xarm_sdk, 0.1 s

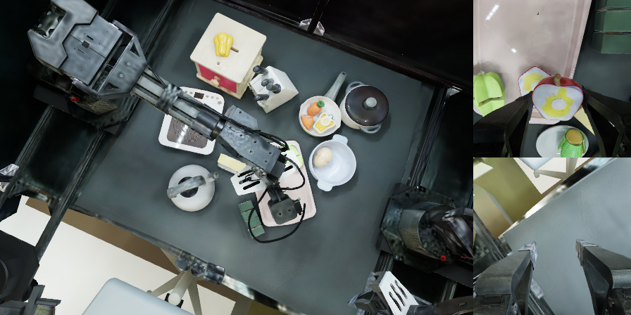R -230 -310 171, -48 32 -82, 57 82 -1, 41. L -43 -35 64, -6 -12 -99, -74 67 -4, 46. Camera -120 8 721, 14 6 -99, 40 -92 0
right.set_servo_cartesian([-230.0, -310.1, 171.0, -179.1, -35.3, 144.8])
right.set_gripper_position(523)
left.set_servo_cartesian([-43.4, -35.3, 64.5, -177.6, -7.4, -132.5])
left.set_gripper_position(589)

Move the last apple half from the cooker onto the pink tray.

right.set_servo_cartesian([-230.0, -310.1, 171.0, -179.1, -35.3, 144.9])
right.set_gripper_position(532)
left.set_servo_cartesian([-55.2, -74.8, 65.8, -176.1, -8.2, -130.3])
left.set_gripper_position(529)
